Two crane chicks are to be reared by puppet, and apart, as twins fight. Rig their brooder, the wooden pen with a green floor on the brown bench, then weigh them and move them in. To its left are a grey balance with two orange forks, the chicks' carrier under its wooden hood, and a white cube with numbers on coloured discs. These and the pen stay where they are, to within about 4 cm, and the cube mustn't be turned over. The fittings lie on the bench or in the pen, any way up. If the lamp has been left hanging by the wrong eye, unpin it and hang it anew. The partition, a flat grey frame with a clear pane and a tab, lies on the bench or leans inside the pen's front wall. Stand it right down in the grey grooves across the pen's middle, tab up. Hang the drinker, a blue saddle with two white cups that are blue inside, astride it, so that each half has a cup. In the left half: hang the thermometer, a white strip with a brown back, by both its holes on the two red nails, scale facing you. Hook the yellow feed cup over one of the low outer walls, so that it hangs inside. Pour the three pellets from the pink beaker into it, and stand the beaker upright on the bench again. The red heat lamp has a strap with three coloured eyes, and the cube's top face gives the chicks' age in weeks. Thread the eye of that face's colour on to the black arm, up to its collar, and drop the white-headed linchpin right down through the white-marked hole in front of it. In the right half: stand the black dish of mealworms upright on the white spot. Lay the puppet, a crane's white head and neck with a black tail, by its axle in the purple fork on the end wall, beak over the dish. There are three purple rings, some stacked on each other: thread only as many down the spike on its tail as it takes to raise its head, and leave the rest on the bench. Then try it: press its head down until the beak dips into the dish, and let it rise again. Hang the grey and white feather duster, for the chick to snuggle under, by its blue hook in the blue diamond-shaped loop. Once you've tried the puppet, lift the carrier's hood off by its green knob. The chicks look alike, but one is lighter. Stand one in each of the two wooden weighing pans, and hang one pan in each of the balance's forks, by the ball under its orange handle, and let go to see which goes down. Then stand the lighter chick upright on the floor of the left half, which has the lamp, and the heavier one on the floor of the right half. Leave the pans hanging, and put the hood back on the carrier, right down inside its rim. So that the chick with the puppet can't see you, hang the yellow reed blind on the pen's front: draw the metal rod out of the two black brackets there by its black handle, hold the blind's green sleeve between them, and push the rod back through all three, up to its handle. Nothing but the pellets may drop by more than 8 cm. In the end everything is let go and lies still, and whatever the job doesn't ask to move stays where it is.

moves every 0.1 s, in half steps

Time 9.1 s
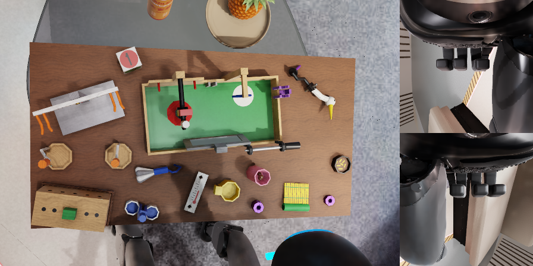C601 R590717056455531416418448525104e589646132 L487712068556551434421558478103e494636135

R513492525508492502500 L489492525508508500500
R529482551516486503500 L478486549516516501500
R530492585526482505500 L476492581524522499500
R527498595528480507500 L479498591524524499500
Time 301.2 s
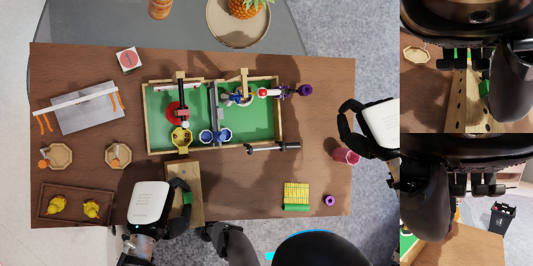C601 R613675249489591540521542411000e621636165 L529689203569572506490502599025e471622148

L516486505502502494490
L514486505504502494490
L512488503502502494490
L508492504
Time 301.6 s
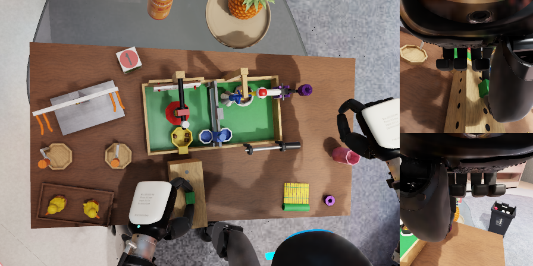C601 R613675249489591540521542411000e621636165 L530688203570571506490501600025e471622148

L504496502
hold
hold
hold
L500508502
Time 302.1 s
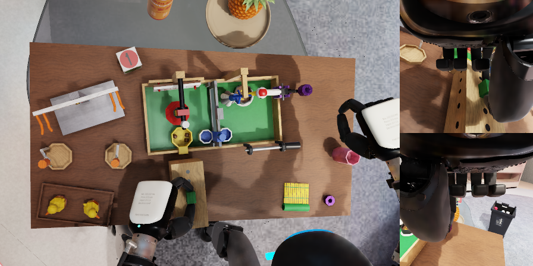C601 R613675249489591540521542411000e621636165 L531687203571570506491501600025e471622149

L498516502502500502490
L498522500
L496524498
L496518498
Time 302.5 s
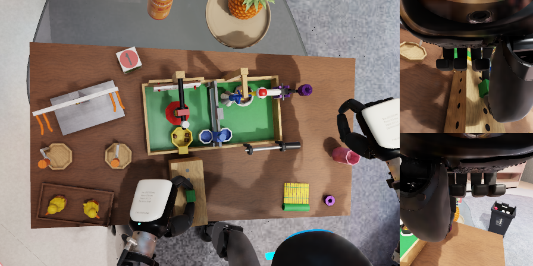C601 R613675249489591540521542411000e621636165 L530690203571570506491501600025e471624149

L498514500
L498516500
L498518500
L498514498
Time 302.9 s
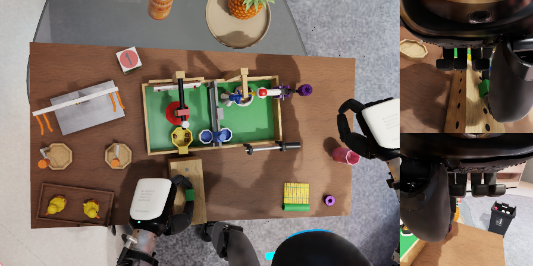C601 R613675249489591540521542411000e621636165 L531692203571570506491501600025e472626149

L498508498
L498506498
L498506498
L498506498
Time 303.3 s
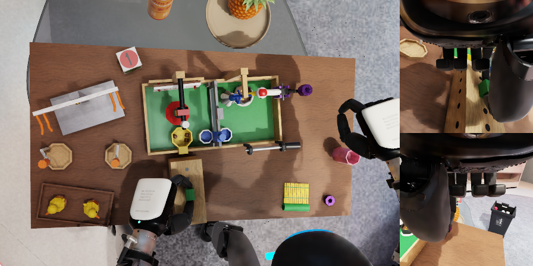C601 R613675249489591540521542411000e621636165 L531693203571570506491500600025e472626149

L498504498
L498504498
L498504498
L498504498
L496504498
L498502498
L498502500
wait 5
L498502500498500502526
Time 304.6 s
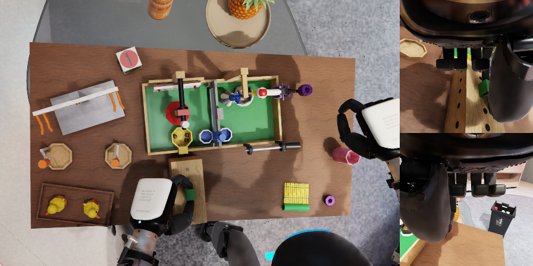C601 R613675249489591540521542411000e621636165 L531693203571570506491500600026e472626149

L498502500500500502526
L498502500500500502513
L504494502502500498505
L502496500
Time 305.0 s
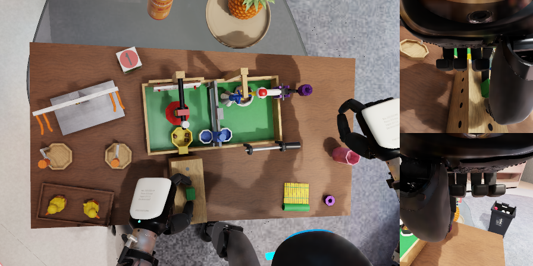C601 R613675249489591540521542411000e621636165 L530693204570572506491501600037e472626149

L502496502
L504496500
hold
hold
L502478500
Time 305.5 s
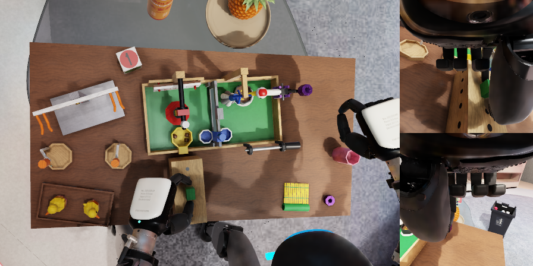C601 R613675249489591540521542411000e621636165 L530693203570571506491500600037e472626149

L502458500
L498444504
L498442508
L481454485500502504500
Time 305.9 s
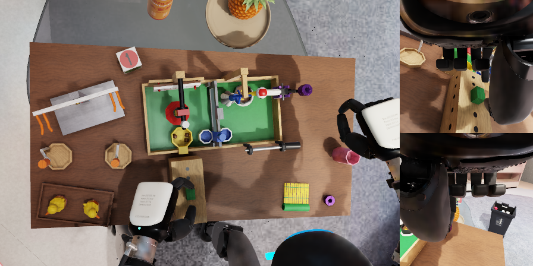C601 R613675249489591540521542411000e621636165 L530685202570571506491501600037e470619148

L464466462502506508500
L470478469504506508500
L467474482508512504500
L451474478510516505500
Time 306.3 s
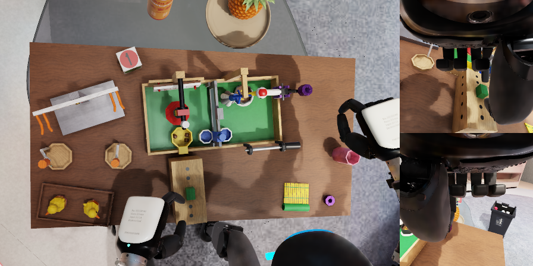C601 R613675249489591540521542411000e621636165 L523681195566575502496500600037e468608147

L440476469508518506500e497430510
L435478481512518503500
L429480486514524503500
L423484484512528505500
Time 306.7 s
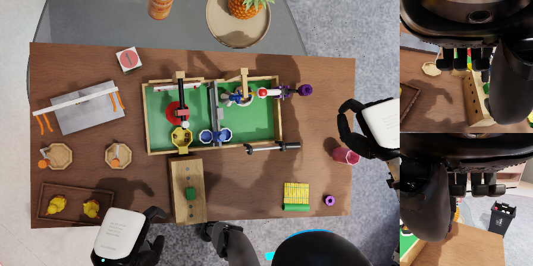C601 R613675249489591540521542411000e621636165 L512677189564577497509495599037e467598150

L417488488512528507511
L412494492512528509511
L420498494510524509507
L416506498509524514509
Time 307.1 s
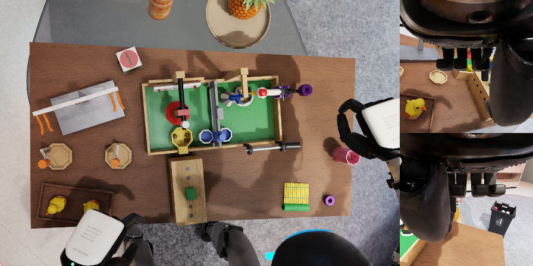C601 R613675249489591540521542411000e621636165 L499676187560579492528489595046e466597155

L412514504511526515508
L422516504507520516506
L424524500503518520500
L420532506505520524500
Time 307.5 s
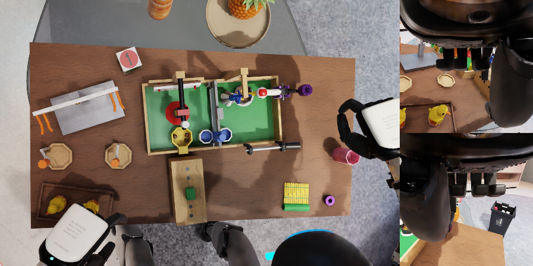C601 R613675249489591540521542411000e621636165 L489679188553584488544485588049e465602159

L432528511505516520500
L434538509501514526500
L433546515500514530500
L443538519501512526500
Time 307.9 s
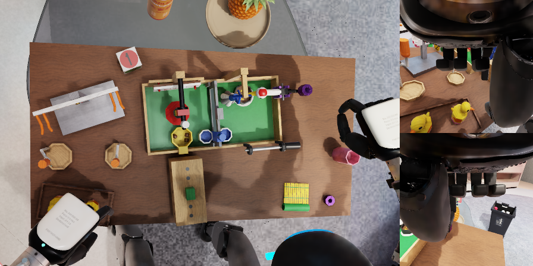C601 R613675249489591540521542411000e621636165 L481686191541590485556488582049e464608164

L447540517499508528500
L455540516499506526500
L457540524501506526500
L461532522503504522500
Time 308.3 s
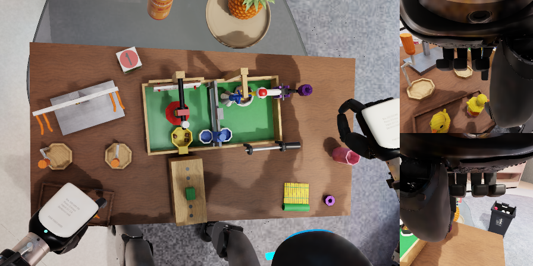C601 R613675249489591540521542411000e621636165 L476692193528594482563496577049e464612166

L469528516503500516500
L477524511503498512500
L479520511502498510500
L481518511502498510500
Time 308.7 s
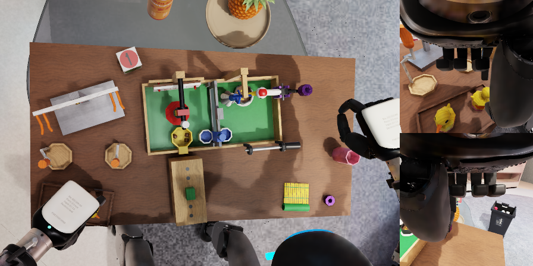C601 R613675249489591540521542411000e621636165 L475697193524595481565499576049e465614167

L481518511502496508500
L481516511502496508500
L481514511502496508500
L481510511502496508500
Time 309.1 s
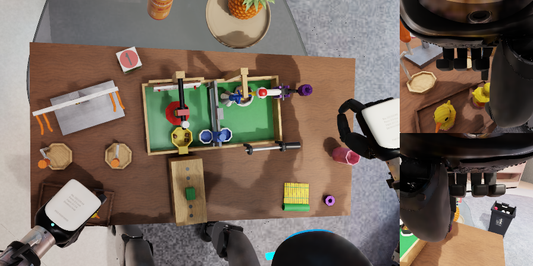C601 R613675249489591540521542411000e621636165 L475700193522596481565500576049e465616167

L481506511502496506500
L481500513502496506500
L483498511502496504500
L485496513504494504500
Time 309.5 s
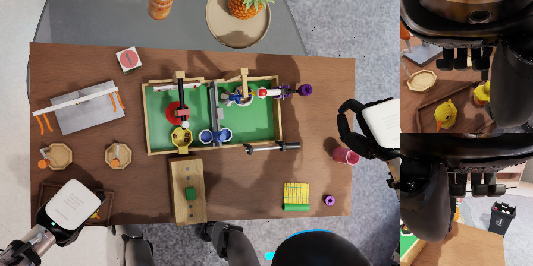C601 R613675249489591540521542411000e621636165 L475701193521596480566501575049e465617167

L485496511502494504500
L489496517504496504500
L493496514
L492498508
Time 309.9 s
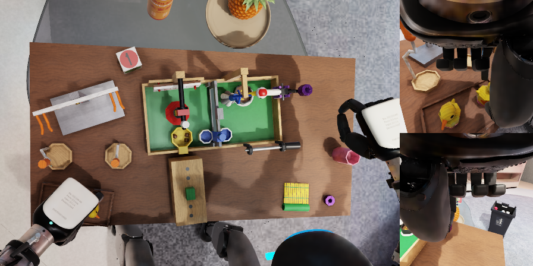C601 R613675249489591540521542411000e621636165 L473701194520596482564501577050e465617167

L496498506
hold
hold
hold
